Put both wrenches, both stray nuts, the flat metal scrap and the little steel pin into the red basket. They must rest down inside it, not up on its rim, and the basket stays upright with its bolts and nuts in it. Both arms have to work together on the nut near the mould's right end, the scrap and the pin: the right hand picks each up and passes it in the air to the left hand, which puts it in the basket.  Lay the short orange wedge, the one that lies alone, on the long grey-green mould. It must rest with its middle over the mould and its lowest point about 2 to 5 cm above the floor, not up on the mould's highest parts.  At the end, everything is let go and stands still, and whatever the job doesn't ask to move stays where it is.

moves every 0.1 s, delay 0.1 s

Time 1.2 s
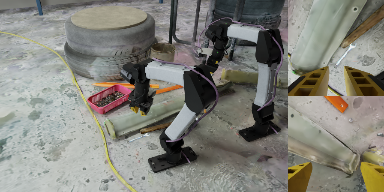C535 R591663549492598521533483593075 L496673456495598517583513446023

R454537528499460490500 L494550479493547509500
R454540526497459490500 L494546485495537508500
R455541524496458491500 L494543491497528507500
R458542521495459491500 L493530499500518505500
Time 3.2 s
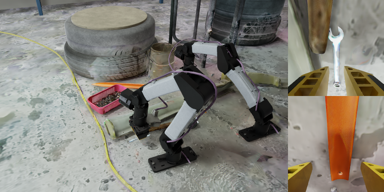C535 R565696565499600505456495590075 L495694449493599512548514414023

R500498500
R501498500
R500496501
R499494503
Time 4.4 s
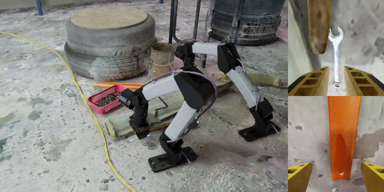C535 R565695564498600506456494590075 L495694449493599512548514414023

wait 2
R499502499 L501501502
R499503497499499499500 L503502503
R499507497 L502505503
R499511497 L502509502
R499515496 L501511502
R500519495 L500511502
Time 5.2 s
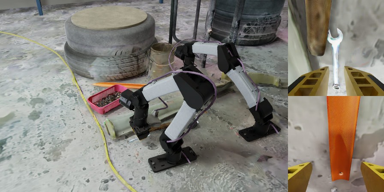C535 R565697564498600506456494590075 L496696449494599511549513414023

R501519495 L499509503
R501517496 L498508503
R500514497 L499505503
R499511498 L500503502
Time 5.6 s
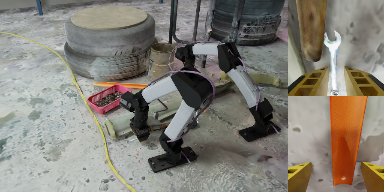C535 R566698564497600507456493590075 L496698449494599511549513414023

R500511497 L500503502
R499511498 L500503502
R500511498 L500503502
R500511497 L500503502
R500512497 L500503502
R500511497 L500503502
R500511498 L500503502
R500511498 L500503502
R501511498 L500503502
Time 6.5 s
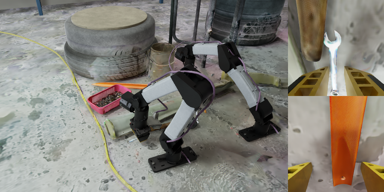C535 R565698564498600507456493589075 L496698449494599511549513414023

R501510498 L500503502
R501510498 L500503502
R501510498 L500503502
R501510498499500499460 L500503502501500500477
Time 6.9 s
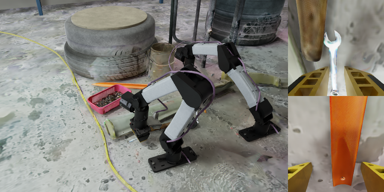C535 R565698564498600506455493589075 L496698449494599511549513414023

R501510498499500499460 L500504502501500500477
R501509499500500499460 L500503502501500500491
R500509501500501500464 L501503501500500500491
R500509502501501500467 L502493499500500500491
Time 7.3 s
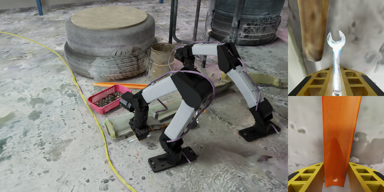C535 R566698562499600504455496589034 L495698449493599512549514414010

R500509502501501500467 L502483497
R500492502501501500467 L503470496
R499475503 L501458497
R499464503 L495450506
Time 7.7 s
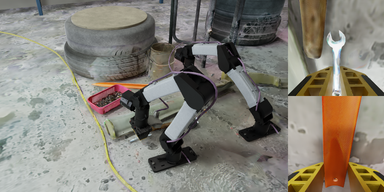C535 R565698563499600504455496589034 L496692449493599512549514414010

R500453501502501502490 L492450512499500499491
R509441488501500501490 L483458526497499497491
R517435477499499499490 L476466537496497497491
R527437462500497500490 L467478549496496497491
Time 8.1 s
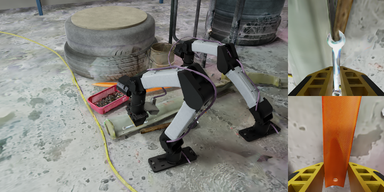C535 R565691563500600503455497589034 L490679458494599512548514413010

R532439453502495501490 L460484556496495499491
R535448448503494503490 L454489560497495500491
R528457456507493505490 L452492562497495501491
R519479470507495506490 L452494562497495501491
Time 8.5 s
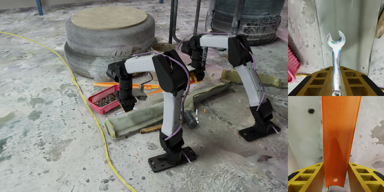C535 R577680546503600499451502587034 L476677478497599510551510414010

R513494479506496505490 L453496562496495501491
R504511493506497505490 L454499561496495500491
R499521500506498505490 L455502558495495500491
R496515504507499506490 L462505549496496500491
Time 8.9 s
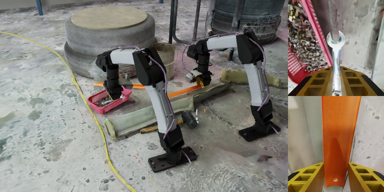C535 R582687538503600499448503585034 L458678503496599510553510416010

R494507507507500506490 L468507541497496501491
R495497507506500505490 L483516521495497500491
R495497506505500504490 L492524509494498499491
R496497505505500504490 L500528497492499497491
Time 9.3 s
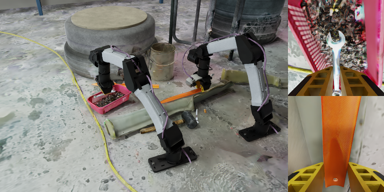C535 R582689538502600500448501585034 L449683515495599509556511418010

R496497505505500504490 L500527496493499497491
R495497505505500504490 L498520498496499500491
R495497506504500504490 L497514499
R496497506504500504490 L497507499
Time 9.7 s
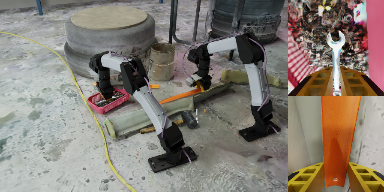C535 R582689538502600501448500585034 L450691514499600504556504417010

R496497505504500504490 L497502500
R495497505504500504490 L496497501
R495497505504500504490 L496496500
R495497505504500504490 L497496500
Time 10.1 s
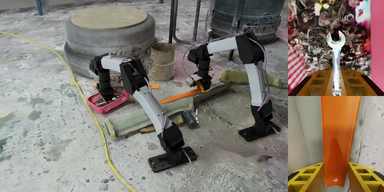C535 R582689538502600501448500585034 L450693514498600504556504418010

R495497505504499504490 L497496500
R496497506504500504490 L498496500
R495497506504500504490 L499496500
R495497505504499504490 L499496501
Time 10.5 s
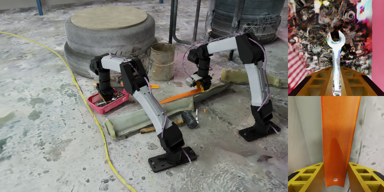C535 R582689538502600501448500585034 L450693514497600503556504418010

R496497505504499504490 L499497501
R496497506504500504490 L500497501
R495497506504499504490 L500497501
R495497505504499504490 L500497501
R496497505504499504490 L500497501
R495497506504499504490 L500497501
R495497505504499504490 L499497501
R496497505504499504490 L499497501
R496497506504499504490 L500497500
R496497506504499504490
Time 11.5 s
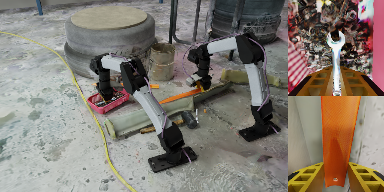C535 R582689538502600501448500585033 L449692514496600504556505418010

R495497505504499504490
R495497505504499504490
R498497503504499504514 L501500499500500499514
R500496500504499504509 L501499499500500499511
R498480503504499504508 L501489499500500500509
R497463504503500503500 L501479499501500501500
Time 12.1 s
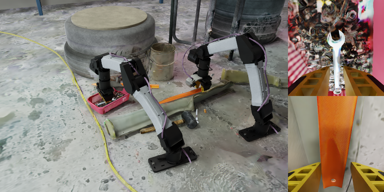C535 R582689539500600503447498585042 L449692514497600503556504418021

R500458520503503502500 L502462500504500503500
R503458533502507502500 L504450500506499504500
R513472548500511501486 L520451495504496501500
R523486556497515499486 L536458492501494498500
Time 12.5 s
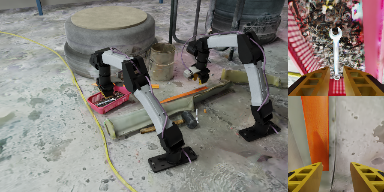C535 R578679550496600508450491586036 L450680514493599507557510419021

R526503558496517498493 L559480486500490496500
R523513555497517499500 L574500482501487495500
R518528538497514499500 L579510481504485496500
R514537525497512499500 L572507491510482500500
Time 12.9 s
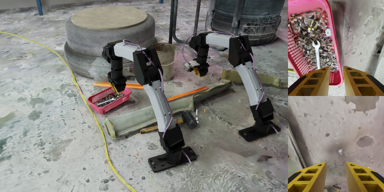C535 R585687571499600507465493594029 L475674504498600503564503423021

R509529511499508500500 L567504498513480502500
R504516509502506501500 L567504500514479502500
R503500507504504502500 L569503499513479501500
R502492507504504502500 L569503497512478500500
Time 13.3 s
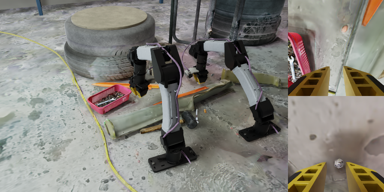C535 R586698573501600503469497595029 L500674499495599511573511433021

R503490505503503501500 L569502496511478500500
R504489504502503501500 L569501494511477499500
R504489504502503501500 L569503493510476499500
R504489504503503501500 L569504493510475498500
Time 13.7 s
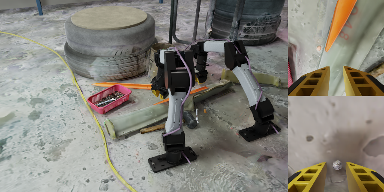C535 R586698573501600503469497595029 L527673495494598520581516444021

R502489503502503501500 L568507494509474498500
R501490503502502501500 L568509494510473498500
R501490503 L566512497510473498500
R501490503 L564514499510473498500
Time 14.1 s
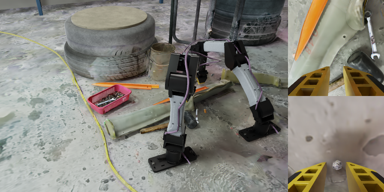C535 R587698573501600503471497596029 L553673490494596526589517458021

R501490502 L550523507509475498500
R500490502 L539531515508477499500
R499491501 L524539522509481499500
R499494501 L515545524509485500500
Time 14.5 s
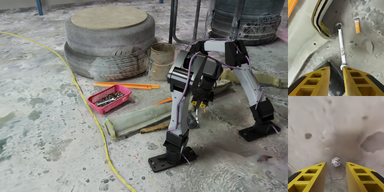C535 R587696574500600505472495596029 L569681489490595529595517474021

L506541520507489500500
L501536514505494501500
L499522512505496501500
R500502499 L499514511504497502500
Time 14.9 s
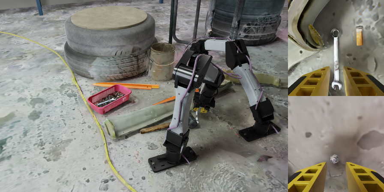C535 R587695574499600506472494596029 L570690492490594531597516482021

R500502498 L498511509503498503500
R501502498 L496511507502498504500
R501502498 L496511506501498504500
R501502499 L496511505501498504500
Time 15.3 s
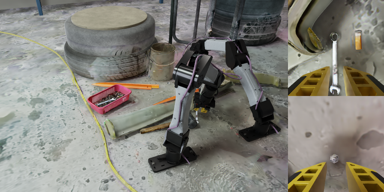C535 R587695574499600506472495596029 L571691493490594533597516483021

R500502499 L496509504501499503500
R500502499 L497504503
R500502499 L498502502
R500502500 L498502500
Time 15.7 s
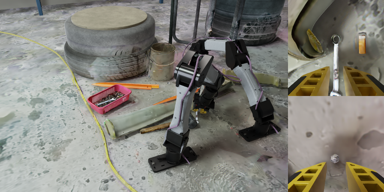C535 R587695574500600505472495596029 L570693494488593534597519484021

R501502500 L499502499
L499502498
hold
hold
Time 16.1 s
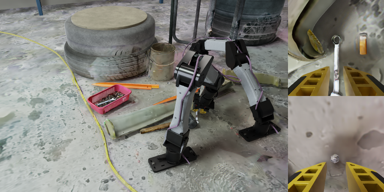C535 R587695574500600505472495596029 L570693494487593534597519484021

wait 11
R502503500 L499504501
R504504501 L498509503
R504508501 L499512503
R503511501 L501511503
R501514500 L501509504
R500515500 L501508504
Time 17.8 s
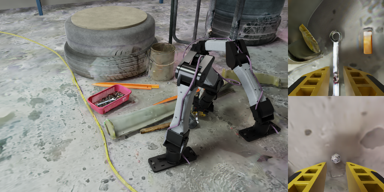C535 R588698573500600504472496596029 L569697493486594533596520483021

R499515500 L501510504
R500515500 L500512502
R500512500 L499511500
R499509500 L499509499
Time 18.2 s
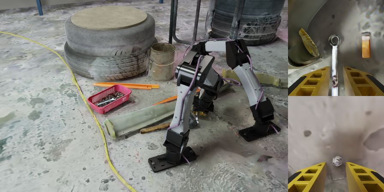C535 R588698573500600505472495596029 L570697495487593536597519484020

R499509500 L498509498
R499509500 L498509498
R499509501 L498509498
R499509501 L498509498
R499509501 L498509498
R499509501 L498509497
R499509501 L498509497
R499509501 L498509498
R500509500 L498509498
R500509500499500500480 L498509498498499500480
R500509500499500500480 L498509498498499500480
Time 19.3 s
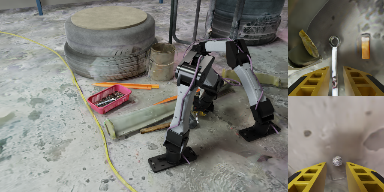C535 R588698573500600505472495596020 L570697495488593536597519484009

R500509500500500500489 L498509497498499500492
R499509500 L498509497498499500492
R500509500 L499494498497500500492
R500509500 L500479499
R500492501 L503463498
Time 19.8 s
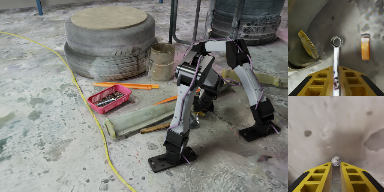C535 R588698573500600505472495596012 L570697494487593534597520483009

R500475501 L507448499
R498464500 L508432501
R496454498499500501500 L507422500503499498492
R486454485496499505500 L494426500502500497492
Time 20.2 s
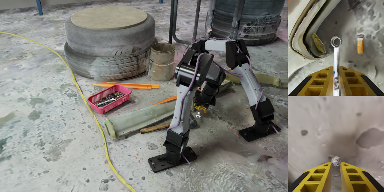C535 R587693576498600508472492596012 L571683496486594532596520483009

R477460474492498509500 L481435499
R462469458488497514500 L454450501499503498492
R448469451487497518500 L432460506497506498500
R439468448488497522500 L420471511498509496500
